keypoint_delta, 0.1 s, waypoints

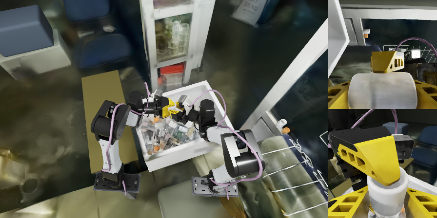R 46 798 480, -84 20 50, 51 2 86, 37. L 39 798 484, 100 1 2, 1 -100 3, 58. Camera 1281, 0 86 51, 100 0 0

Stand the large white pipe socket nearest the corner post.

R500498500505499510496498494 L500500501500506500500493500
